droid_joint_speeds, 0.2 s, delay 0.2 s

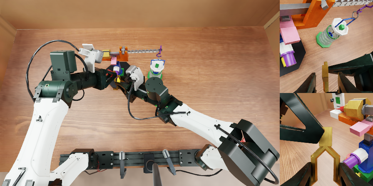R joints 45 92 44 34 -15 10, 309 104 206, 51 83 -23, 80 -55 -23, 32. L joints -3 74 62 -40 39 0, 323 134 245, 47 -64 -61, -41 -76 49, 27. Camera 61 25 785, 32 0 -95, -2 -100 -1

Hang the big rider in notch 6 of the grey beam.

[0.00, 0.00, 0.00, 0.00, 0.00, 0.00, 0.78, 0.00, -0.01, -0.01, 0.00, 0.00, 0.00, 0.72]
